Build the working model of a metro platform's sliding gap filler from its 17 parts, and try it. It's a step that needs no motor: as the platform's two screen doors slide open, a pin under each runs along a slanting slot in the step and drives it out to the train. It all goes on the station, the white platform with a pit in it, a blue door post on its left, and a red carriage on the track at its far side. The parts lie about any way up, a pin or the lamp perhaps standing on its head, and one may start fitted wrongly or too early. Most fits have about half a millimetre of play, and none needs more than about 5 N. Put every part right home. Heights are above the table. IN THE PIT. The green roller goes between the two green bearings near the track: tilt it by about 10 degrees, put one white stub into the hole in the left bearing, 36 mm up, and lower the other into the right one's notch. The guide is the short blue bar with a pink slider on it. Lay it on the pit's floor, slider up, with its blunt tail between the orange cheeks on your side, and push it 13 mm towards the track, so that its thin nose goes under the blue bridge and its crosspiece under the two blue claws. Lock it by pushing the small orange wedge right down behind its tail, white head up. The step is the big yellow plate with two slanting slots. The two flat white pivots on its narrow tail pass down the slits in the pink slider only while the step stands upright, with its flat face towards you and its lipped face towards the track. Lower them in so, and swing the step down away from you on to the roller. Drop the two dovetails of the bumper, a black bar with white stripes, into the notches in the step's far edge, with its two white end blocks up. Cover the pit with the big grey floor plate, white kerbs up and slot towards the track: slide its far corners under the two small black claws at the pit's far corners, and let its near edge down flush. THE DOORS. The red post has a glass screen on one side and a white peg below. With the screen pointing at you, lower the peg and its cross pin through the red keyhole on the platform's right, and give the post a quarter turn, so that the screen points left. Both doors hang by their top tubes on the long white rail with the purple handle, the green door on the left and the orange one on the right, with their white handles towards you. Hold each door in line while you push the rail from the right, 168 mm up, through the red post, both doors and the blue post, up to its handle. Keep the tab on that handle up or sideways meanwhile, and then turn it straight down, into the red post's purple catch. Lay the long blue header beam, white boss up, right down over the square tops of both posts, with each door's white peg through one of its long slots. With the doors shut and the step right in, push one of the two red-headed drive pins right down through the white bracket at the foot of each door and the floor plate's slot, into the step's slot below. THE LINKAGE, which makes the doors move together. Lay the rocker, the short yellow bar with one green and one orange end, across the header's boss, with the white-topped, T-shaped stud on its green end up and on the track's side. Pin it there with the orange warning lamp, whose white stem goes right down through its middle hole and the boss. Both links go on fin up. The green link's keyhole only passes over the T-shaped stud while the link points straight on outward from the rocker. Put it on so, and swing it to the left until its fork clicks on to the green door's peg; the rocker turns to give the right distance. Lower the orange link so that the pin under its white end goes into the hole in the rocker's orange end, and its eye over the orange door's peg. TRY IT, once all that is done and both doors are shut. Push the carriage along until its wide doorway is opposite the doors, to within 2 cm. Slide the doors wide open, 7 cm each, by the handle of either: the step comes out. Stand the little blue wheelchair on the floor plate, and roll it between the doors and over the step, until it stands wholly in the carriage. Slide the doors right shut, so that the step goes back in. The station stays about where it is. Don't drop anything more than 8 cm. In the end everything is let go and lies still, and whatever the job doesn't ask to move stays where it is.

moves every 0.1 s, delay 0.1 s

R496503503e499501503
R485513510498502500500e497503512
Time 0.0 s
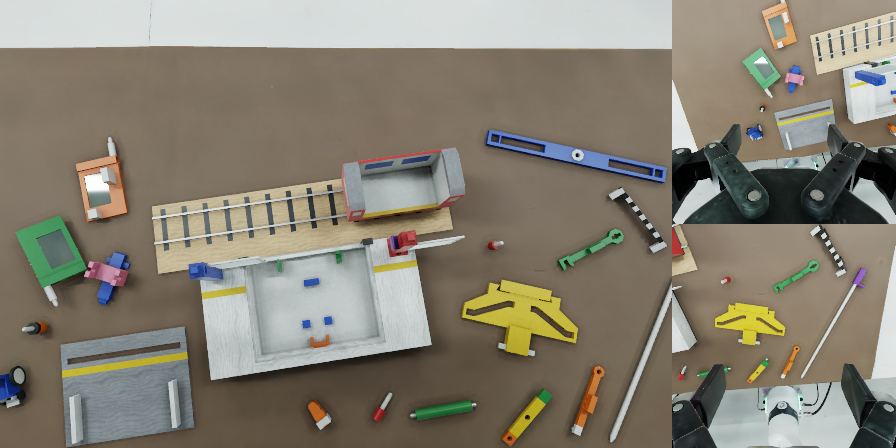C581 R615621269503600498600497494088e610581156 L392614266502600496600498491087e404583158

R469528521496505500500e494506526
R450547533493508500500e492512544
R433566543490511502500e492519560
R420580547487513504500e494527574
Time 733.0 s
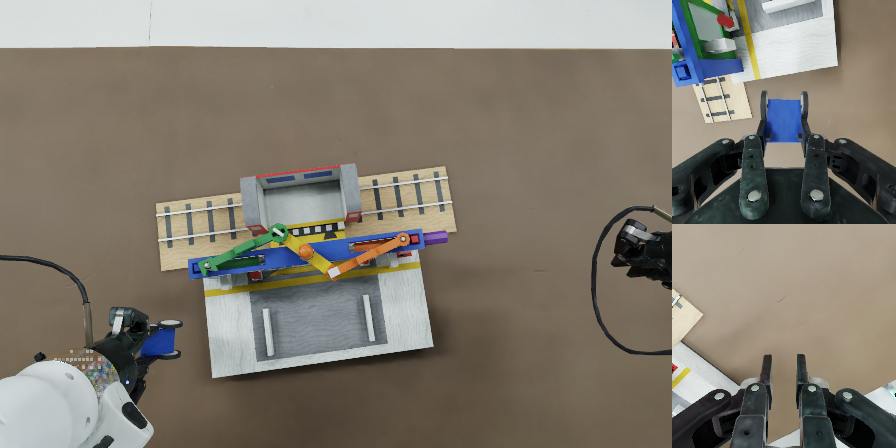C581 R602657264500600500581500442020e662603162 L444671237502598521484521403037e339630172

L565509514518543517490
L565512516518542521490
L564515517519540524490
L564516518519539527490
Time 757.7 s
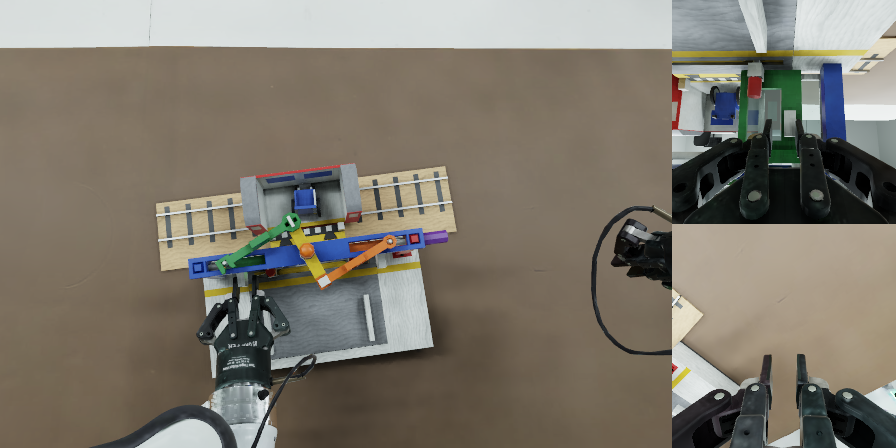C581 R602657264500600500581500442020e662603162 L470684260489549587401500488025e371600179

L498505499
L498505499
L498505499
L498504499
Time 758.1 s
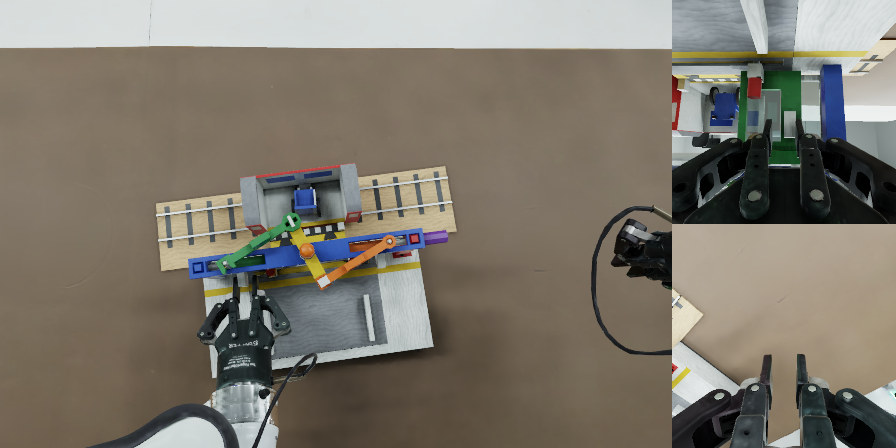C581 R602657264500600500581500442020e662603162 L470685260488550586401500487025e371599179

L498503500
L499501500
L499501500
hold
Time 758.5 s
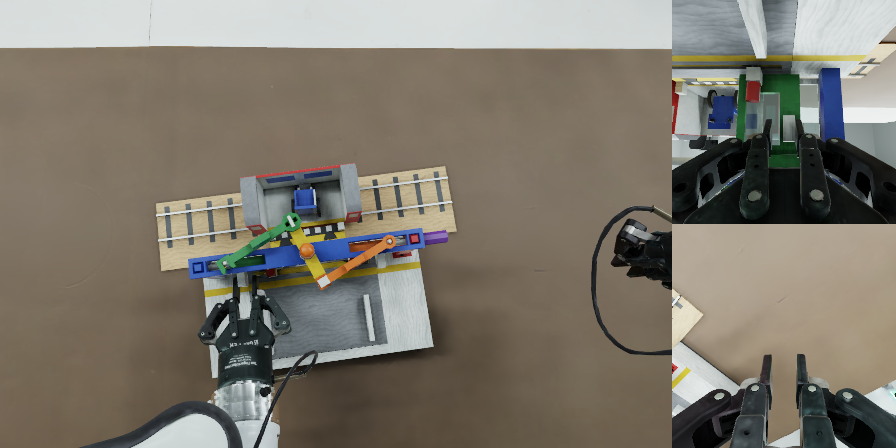C581 R602657264500600500581500442020e662603162 L469686260487550586401499486025e372599179

hold
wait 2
L508500501
L516500502
L524500503
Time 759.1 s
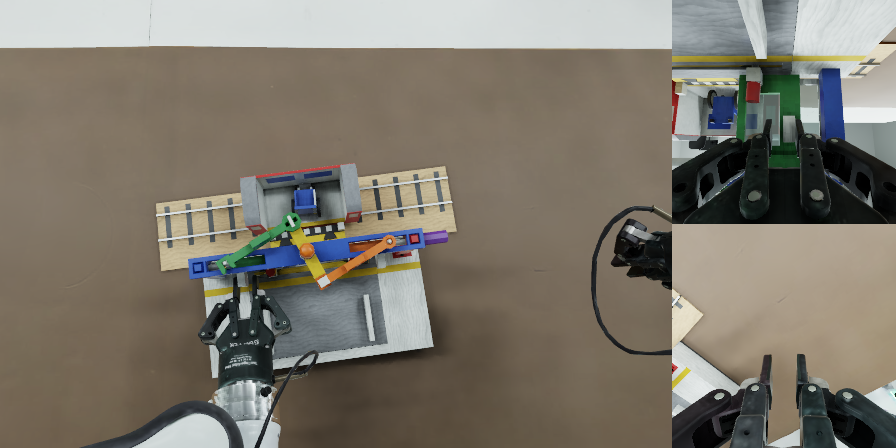C581 R602657264500600500581500442020e662603162 L470686260487550585401499486025e373599179

L529499504
L527498503
L523498503
L517498503
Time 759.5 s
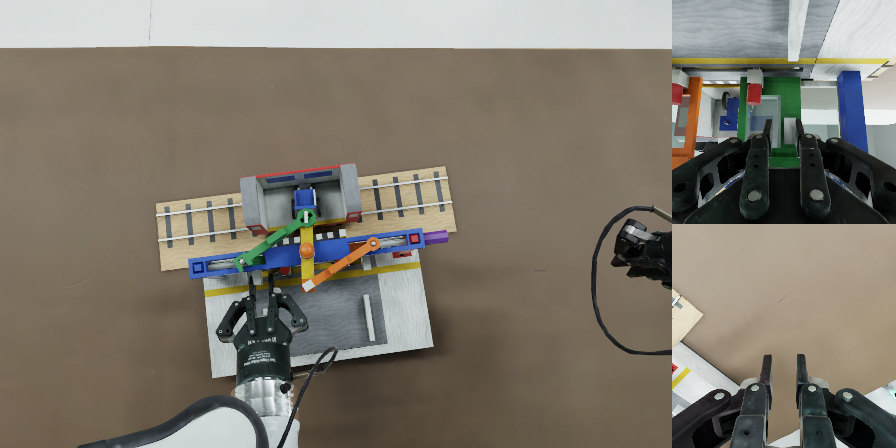C581 R602657264500600500581500442020e662603162 L477686260487551585401500485025e379598182

L513498502
L511499502
L510499502
L507500501
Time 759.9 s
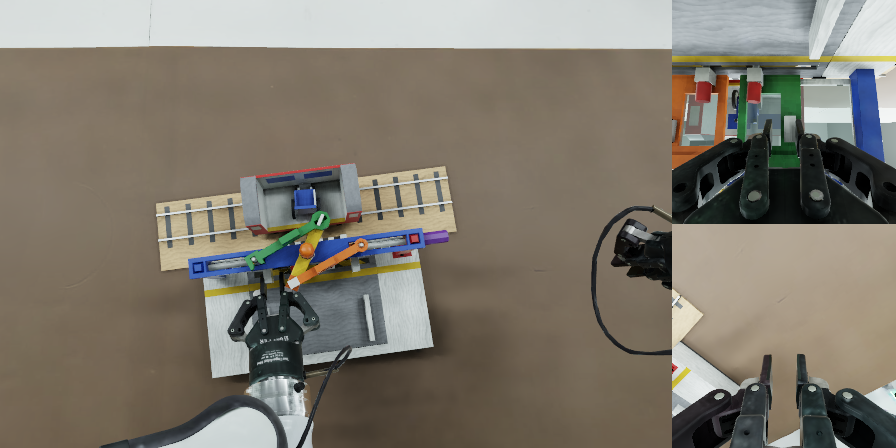C581 R602657264500600500581500442020e662603162 L480686261487550586401500485025e384597183

L505500501
L503500500
L502500500
hold
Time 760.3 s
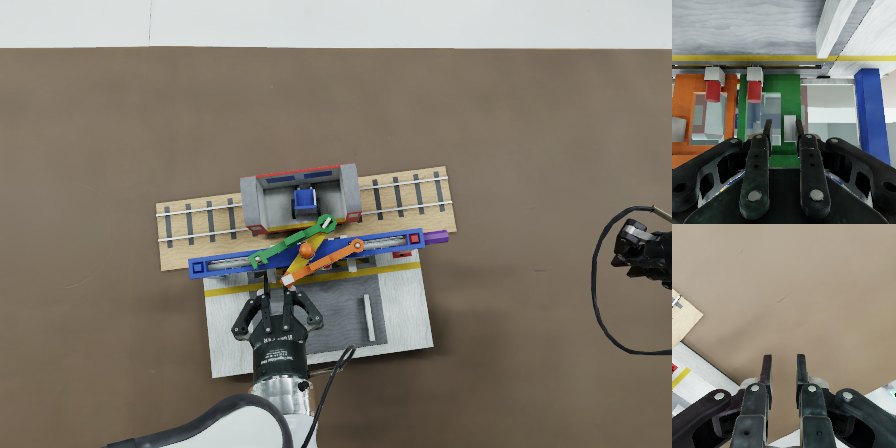C581 R602657264500600500581500442020e662603162 L481686261487550586401500485025e385597184

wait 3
L498500498
L495499497
L496494489
L497490481
L503486476
L508486473
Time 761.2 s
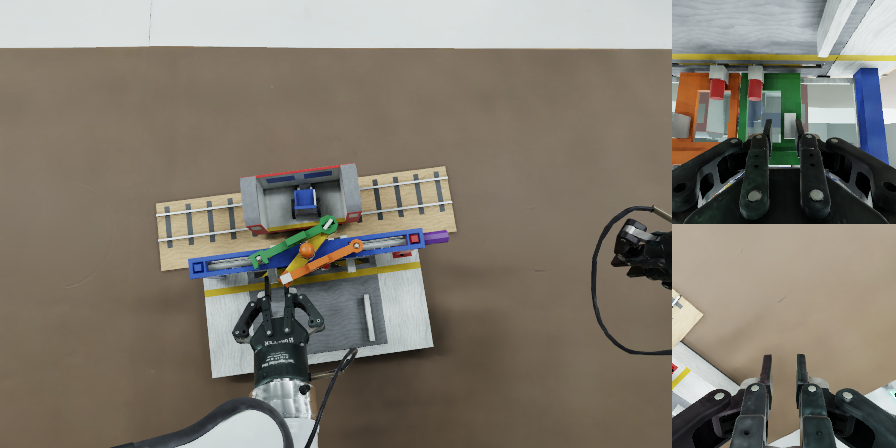C581 R602657264500600500581500442020e662603162 L482684260487551585401500485025e385596183

L525490482
L542494490
L551497500
L557498509
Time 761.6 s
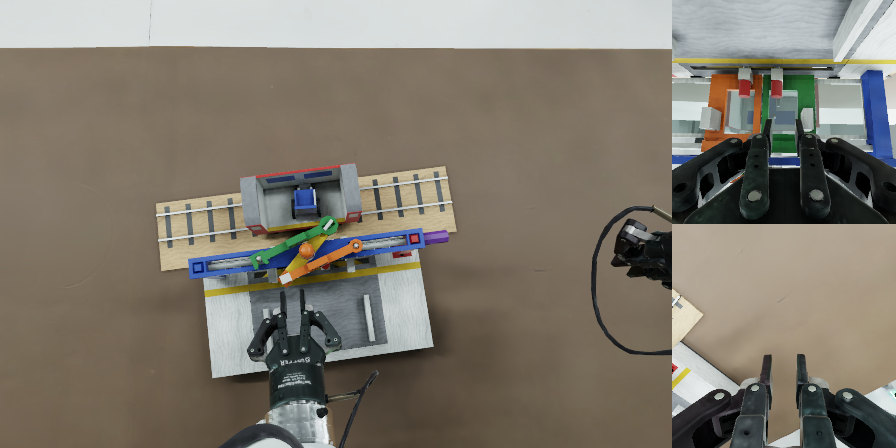C581 R602657264500600500581500442020e662603162 L493682254489552585401501487025e393595184

L555497512502499502500
L551497513
L535501515
L520507517
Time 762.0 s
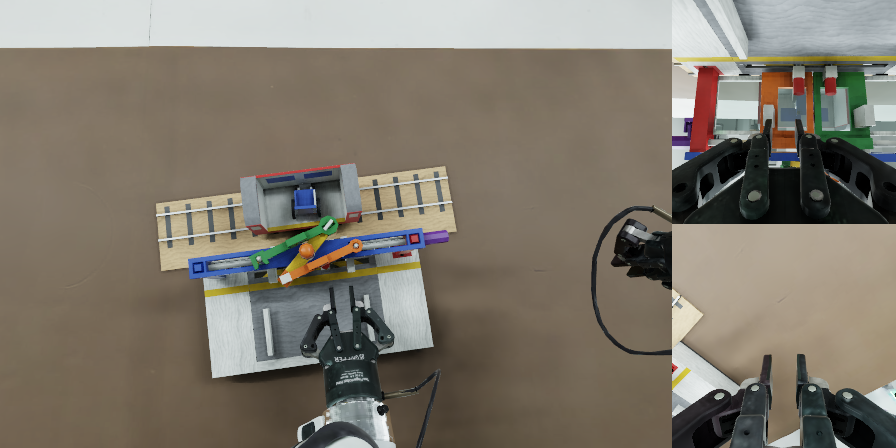C581 R602657264500600500581500442020e662603162 L511680257490549587401501488025e408595186

L504511513498498502500
L495513509498498502500
L492514504497499502500
L491514501497499503500
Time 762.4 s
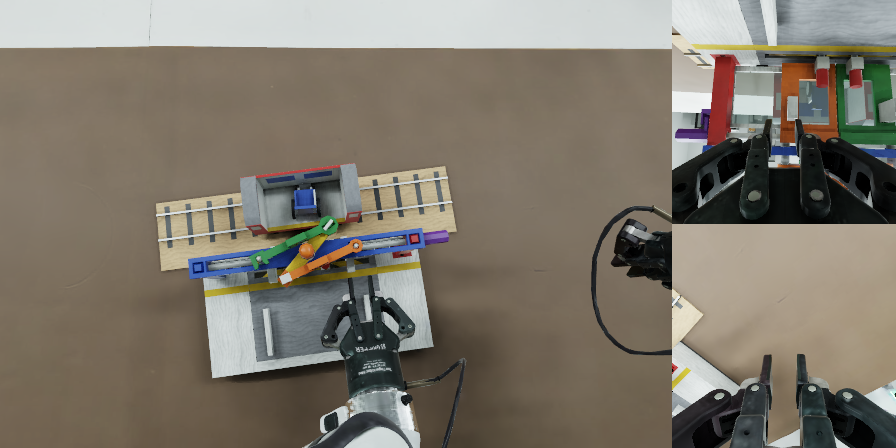C581 R602657264500600500581500442020e662603162 L514679260489548587401502486025e413596186

L492515500497500503500
L492515500497500503500
L493515499497500503500
L495513498497500502500
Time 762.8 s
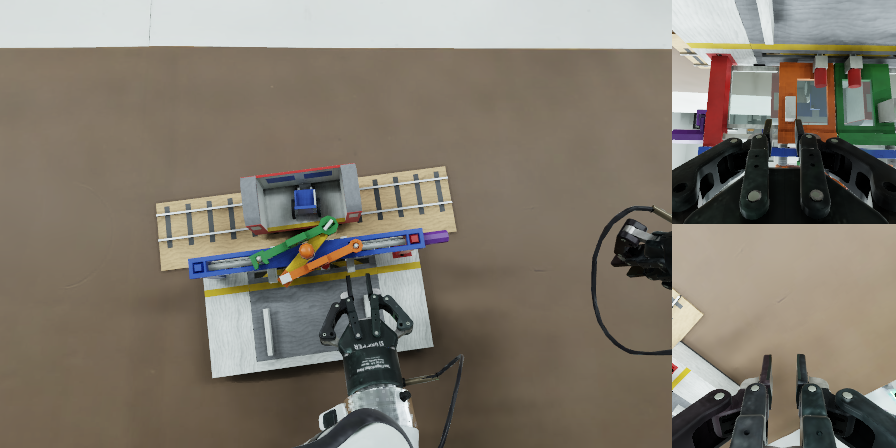C581 R602657264500600500581500442020e662603162 L513680261488548587401501486025e413596187

L497511497
L499507498
L500503499
hold
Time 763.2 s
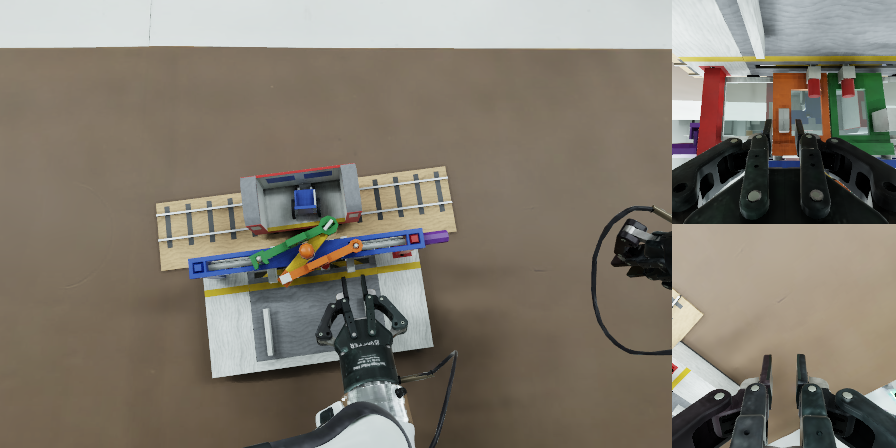C581 R602657264500600500581500442020e662603162 L512683260487551585401499485025e413597189

L502497500
L501495500
L501496501
L500497502
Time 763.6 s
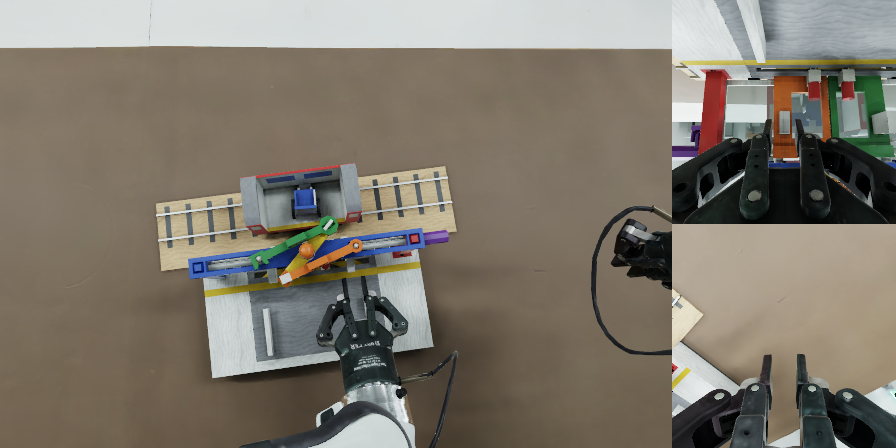C581 R602657264500600500581500442020e662603162 L512683259487551585401499486025e412598189

L499498502
L499498503
L499498502
L499499502
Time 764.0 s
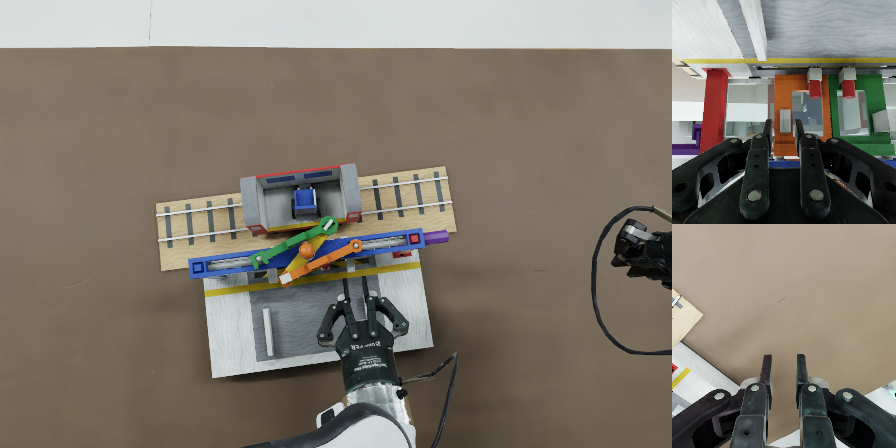C581 R602657264500600500581500442020e662603162 L512683260487551585401499486025e412598189

hold
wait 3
L498503505
L496507511
L495510515
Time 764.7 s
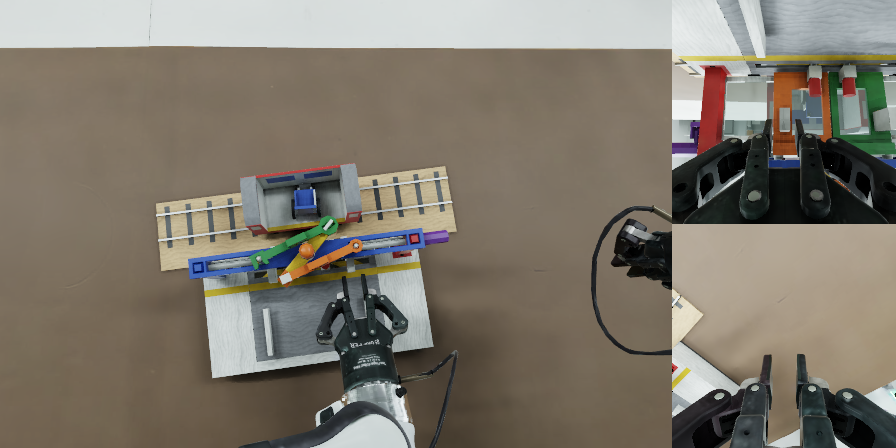C581 R602657264500600500581500442020e662603162 L512682261487550586401499486025e412598189

L495513516
L496512512
L497510507
L497507503
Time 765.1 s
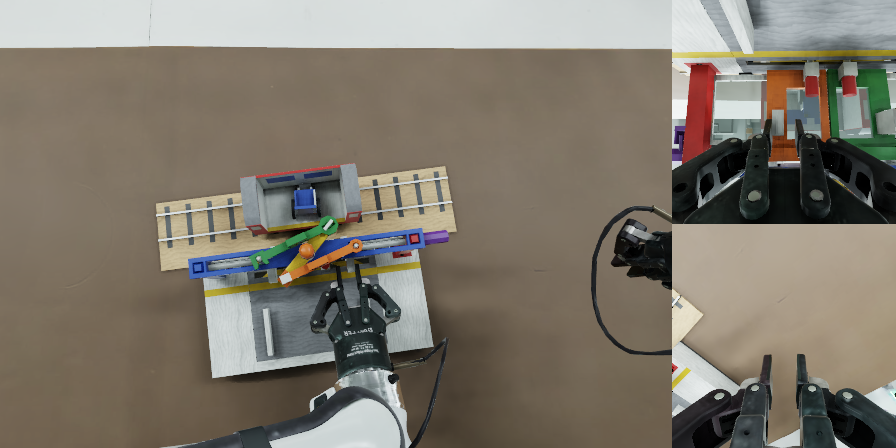C581 R602657264500600500581500442020e662603162 L509684265487549586401499485025e411598190

L496506501
L497506500
L497505500
L498505499
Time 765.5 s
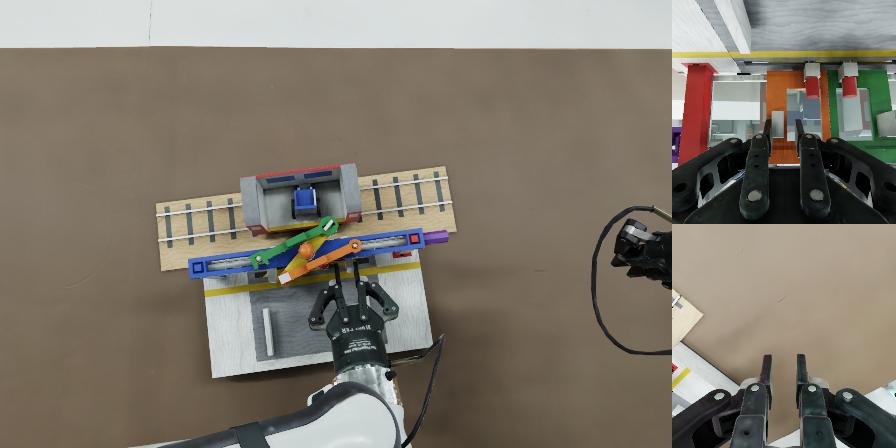C581 R602657264500600500581500442020e662603162 L509684265487549586401499486025e411598190

L498505499
L498505499
L498505499
L498505499
L498505500
L498504500
L499503500
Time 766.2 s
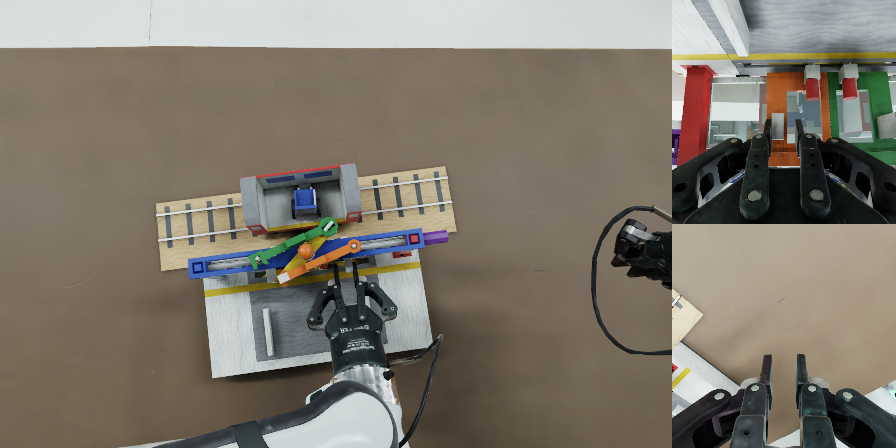C581 R602657264500600500581500442020e662603162 L509685265488550586401499486025e410598190

L499502500
L499502500
L499502500
hold
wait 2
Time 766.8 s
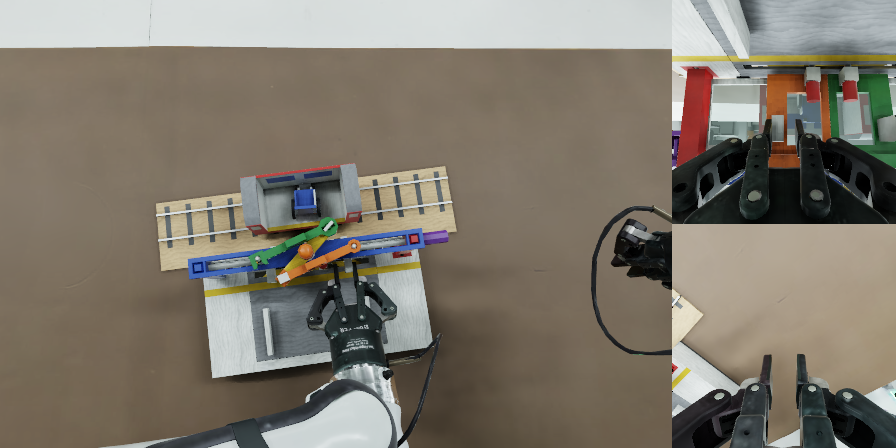C581 R602657264500600500581500442020e662603162 L509686265488550586401500486025e410599190

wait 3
L502499499
L506498497
L507493489
L508488481
L509477468
L508468459500499499500
L494459464498494491500
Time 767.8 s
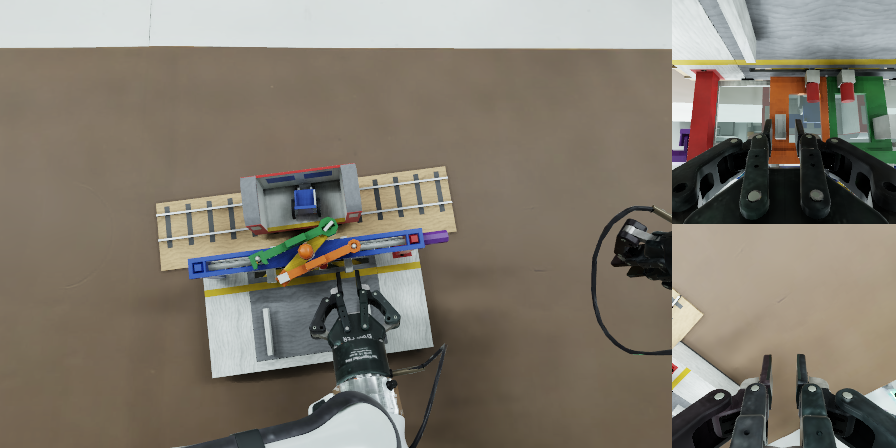C581 R602657264500600500581500442020e662603162 L510684260488551585401500486025e409598190

L478454473497488484500
L459452485495482476500e448484473
L448454492493477471500
L444461493490474467500
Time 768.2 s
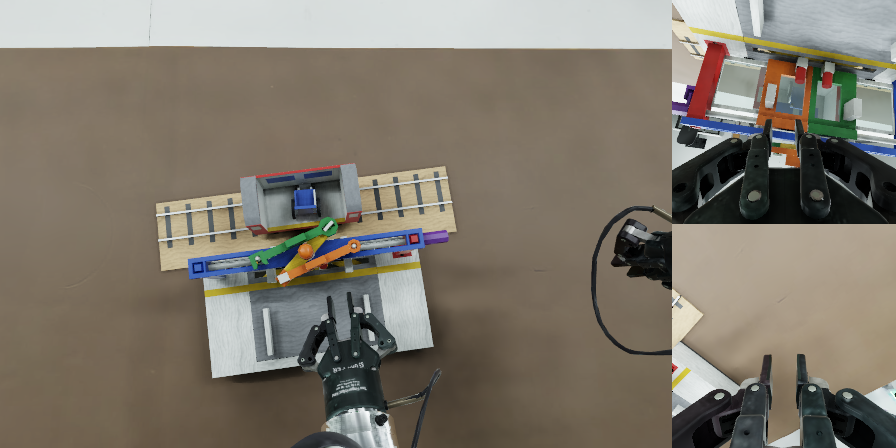C581 R602657264500600500581500442020e662603162 L504671253487557582405517474025e399595185

L445468491488473464500
L445476489486472462500
L445481487485471462500
L445487485484469463500
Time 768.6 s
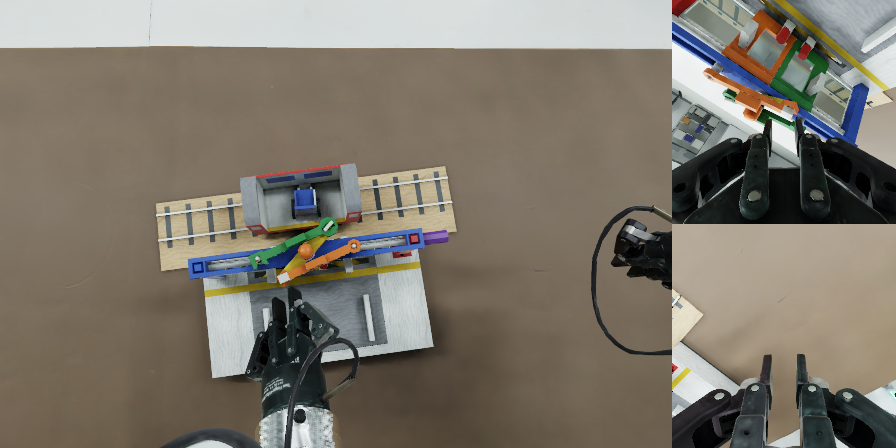C581 R602657264500600500581500442020e662603162 L486659253485566573429544446025e379597180

L446490484484467464500
L448494483484466466500
L449496483484464468500
L449498484485463470500
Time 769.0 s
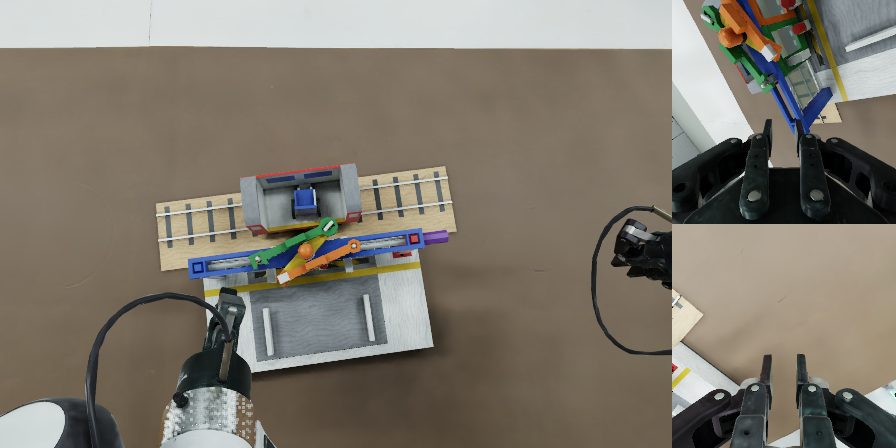C581 R602657264500600500581500442020e662603162 L464654252488581557479554418025e358608177

L449499484485462472500
L449501485484461474500
L449501485484460476500
L450502486483459478500
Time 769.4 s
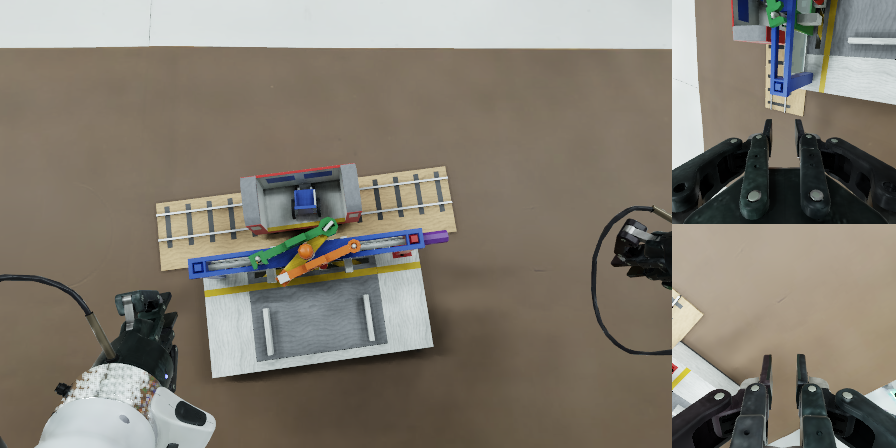C581 R602657264500600500581500442020e662603162 L448653249491590544524544414025e347614170

L450501488483458480500
L451501489483457482500
L451501490483456484500
L452503492482456486500
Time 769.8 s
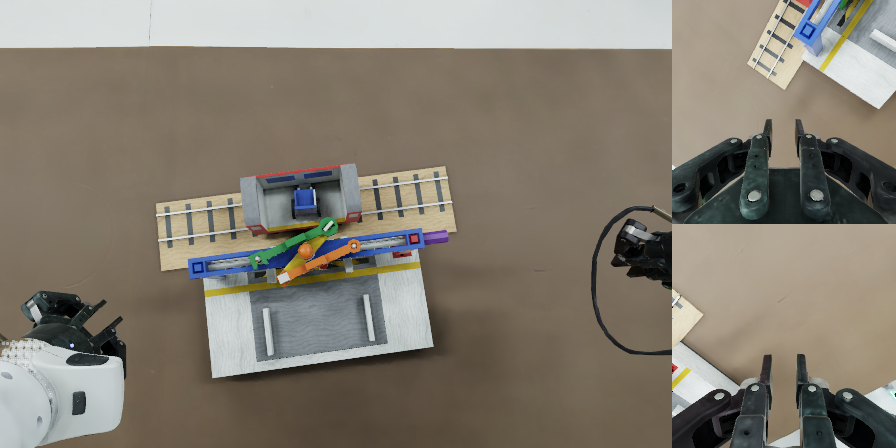C581 R602657264500600500581500442020e662603162 L426654246494597525573521435025e339619160

L453505493482456488500e497498484
L460505495483461490500e500496489
L466504495484465492500
L479503496487474494500
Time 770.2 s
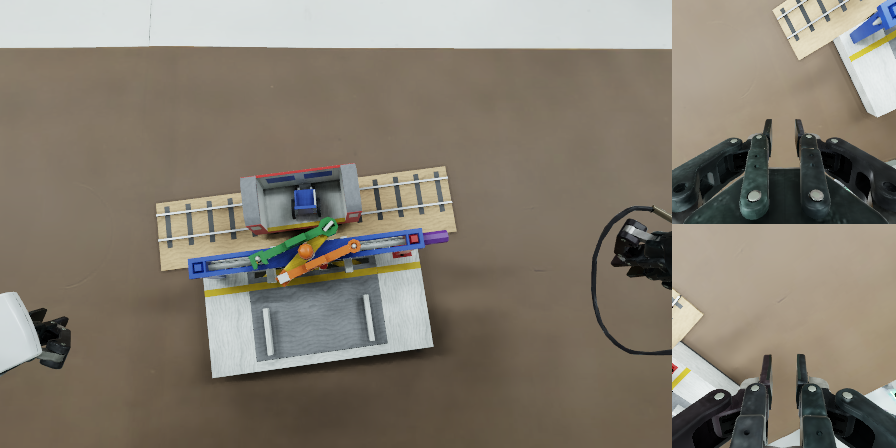C581 R602657264500600500581500442020e662603162 L411656244496599511594507468025e337621153

L487501497489481496500
L498499498492490497500
L505498499494496498500
L509497499495499499500
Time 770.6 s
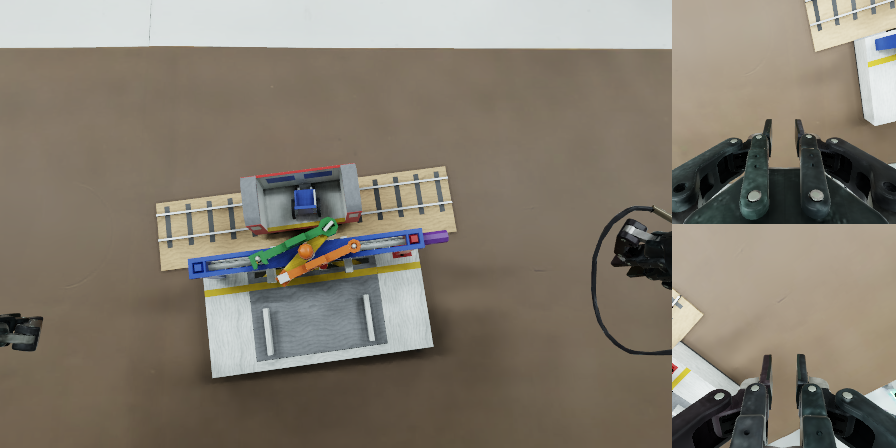C581 R602657264500600500581500442020e662603162 L404657244499600503599501488025e336621150

L510498499496501499500
L510498500496501500500
L510498500496501500500
L509497501496501500500
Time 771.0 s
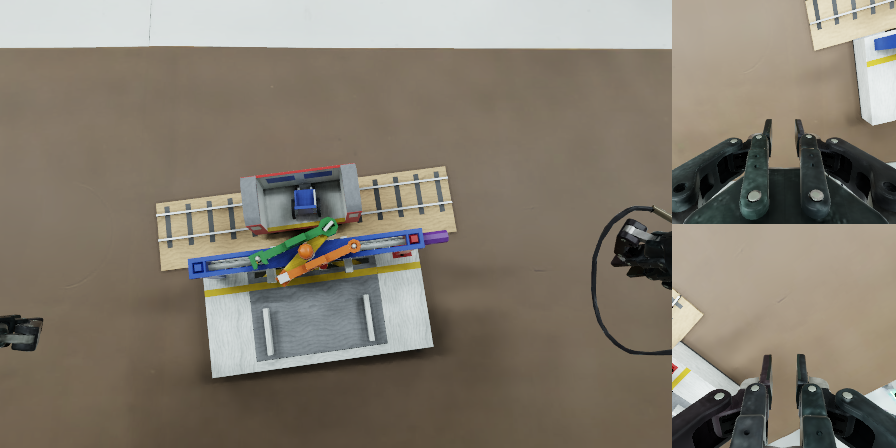C581 R602657264500600500581500442020e662603162 L404657243500600502599500489025e336621150

L507497503497501501500
L504498504
L501498503
hold
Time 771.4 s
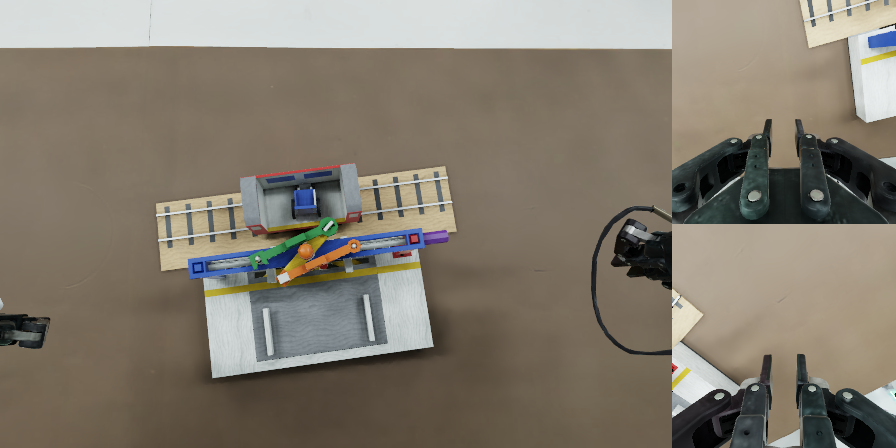C581 R602657264500600500581500442020e662603162 L407656244500600499599500488025e338619152

L497500499
L497501499
L498501498
L498501498
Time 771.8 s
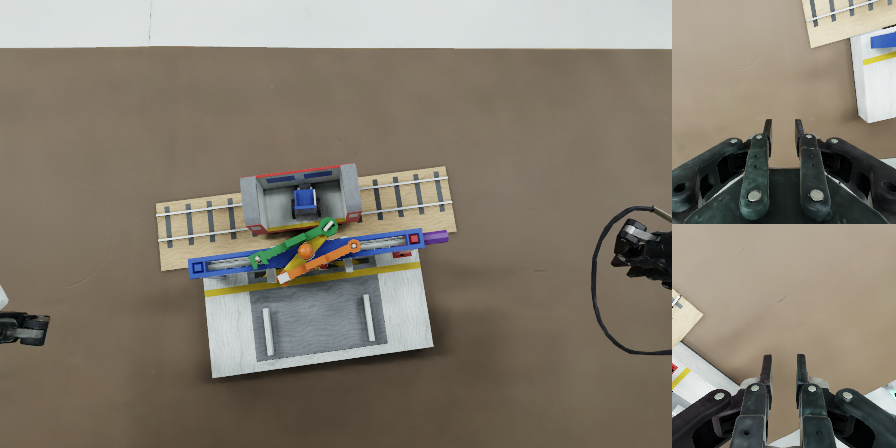C581 R602657264500600500581500442020e662603162 L407656244499600499599501488025e339617153

L498501498
L499501498
L500501498
L501501498
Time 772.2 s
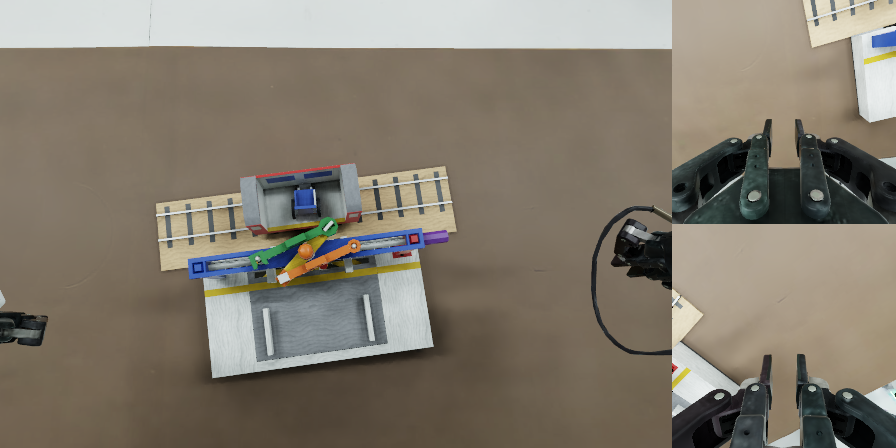C581 R602657264500600500581500442020e662603162 L406656244499600499599501488025e339617152

L502501499
L502501499
L502501499
L502501499
L502501499
L502501499
L502501499
hold
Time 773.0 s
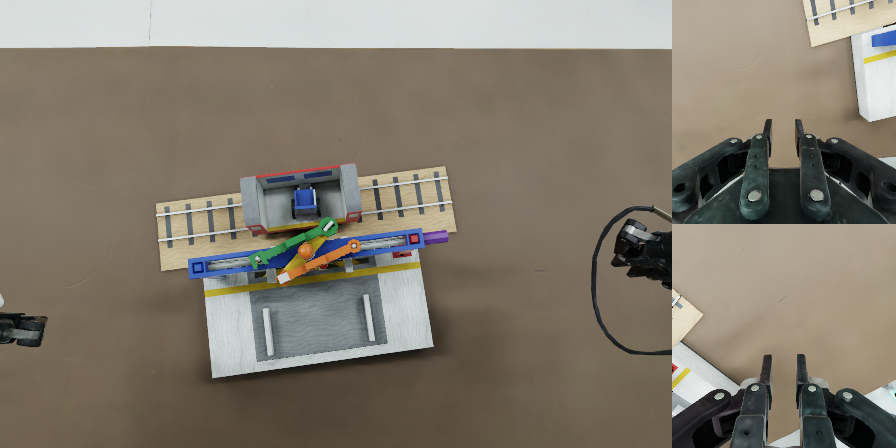C581 R602657264500600500581500442020e662603162 L406656243499600499599501488025e339618152

hold
hold
hold
hold
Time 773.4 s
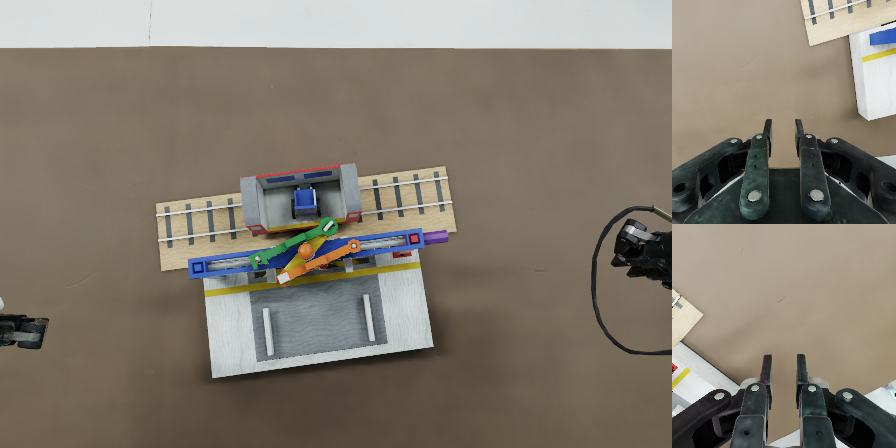C581 R602657264500600500581500442020e662603162 L406656243500600499599500487025e338618152

hold
hold
hold
hold
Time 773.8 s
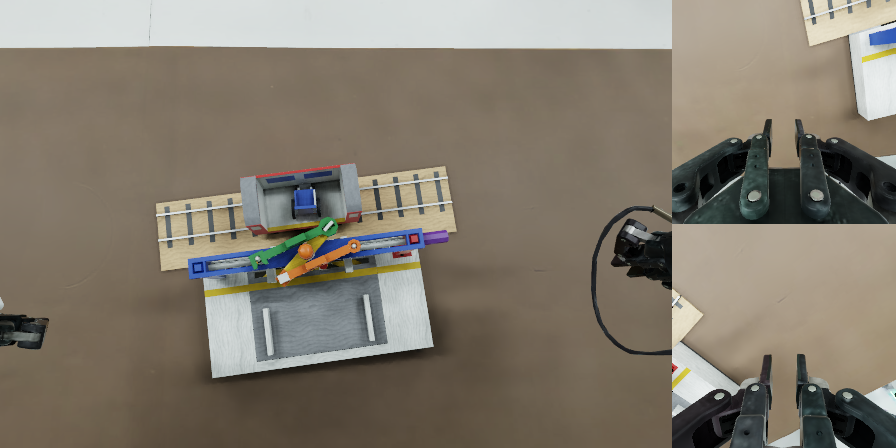C581 R602657264500600500581500442020e662603162 L406656243500600499599500487025e338618152

done
